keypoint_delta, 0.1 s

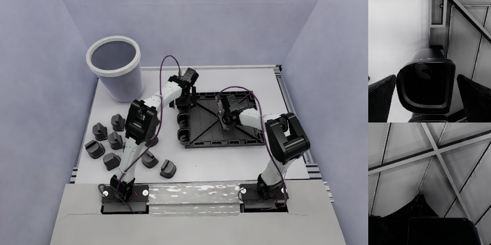R 203 940 500, -18 90 39, 91 0 41, 0. L -13 887 602, -2 92 40, 100 1 4, 86. Camera 960, 0 87 49, 100 1 0

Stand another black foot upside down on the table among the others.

R508513482504505489504505489 L499497500505499502496501501
